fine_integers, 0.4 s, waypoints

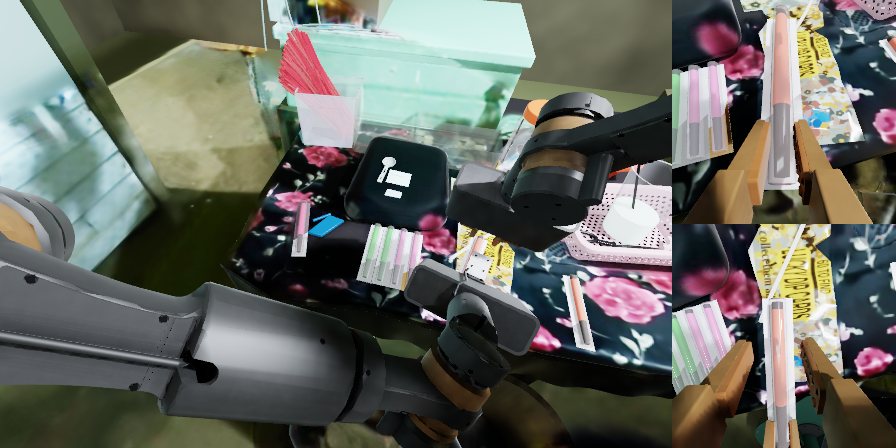R 661 -249 134, 30 -17 -94, -51 -86 -1, 28. L 593 -209 98, 61 -36 -71, -51 -86 -1, 12. Base. Head 0 52. Camera 341 -4 544, 64 0 -77, 0 -100 0
66056,-24921,13416,29057,-7937,5208,2763,59259,-20855,9777,26355,-7304,10956,1218,0,0,0,1,9008

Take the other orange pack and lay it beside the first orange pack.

65553,-24752,10012,29050,-7939,5180,2792,59279,-21041,9823,26336,-7297,10983,543,0,0,1,-1,8994
